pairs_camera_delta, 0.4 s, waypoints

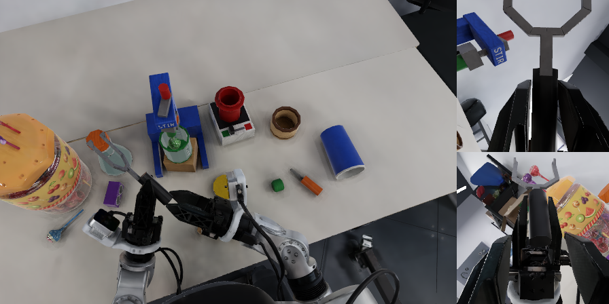R -89 82 511, -90 -39 -20, -10 -26 96, 42. L -129 52 500, 17 -96 -23, 10 25 -96, 19. Camera 680, 0 -40 -92

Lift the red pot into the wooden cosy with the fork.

R: position x=-21 y=-9 z=-3 rotation rx=-1.1 ry=+0.0 rz=+0.5 grip=-1 | L: position x=+0 y=+0 z=+0 rotation rx=-0.1 ry=+0.0 rz=+0.0 grip=-19
